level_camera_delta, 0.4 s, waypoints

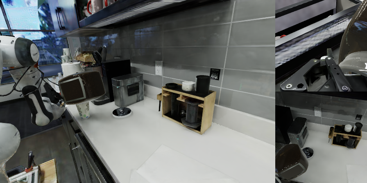R -355 159 766, 66 -75 -2, 58 52 -63, 26. Camera 445, -2 34 94, 100 6 0

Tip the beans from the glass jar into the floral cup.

R467516541480501481474
